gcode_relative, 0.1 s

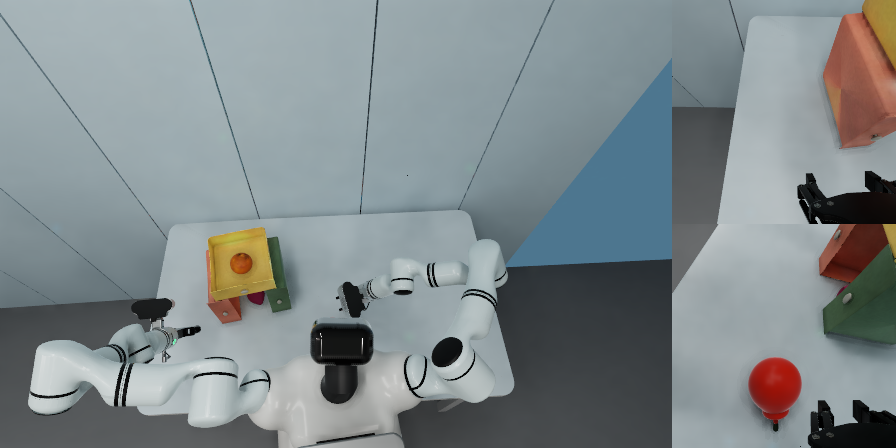R 301 -35 145, 16 45 -88, 95 19 26, 31. L 239 440 182, 40 2 -92, 4 -100 0, 61. Camera -153 10 1371, 52 -3 -85, -8 -100 -1

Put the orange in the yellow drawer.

T1 G91 G1 X-3.2 Y-4.5 Z-10.3 A0.0 B-0.3 C0.4 S30.3
T2 G91 G1 X-0.9 Y1.5 Z-2.3 A-0.1 B0.1 C1.1 S61.7
